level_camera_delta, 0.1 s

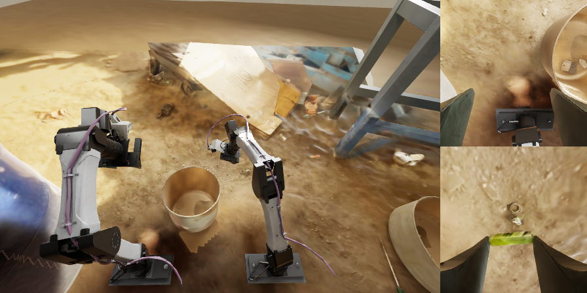R 88 762 587, -19 96 21, 12 -19 97, 48. L -333 535 378, 0 87 49, 100 0 1, 87. Camera 923, 1 75 66, 100 -2 0

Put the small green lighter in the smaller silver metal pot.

R453421463506503511494 L500500500500500500500
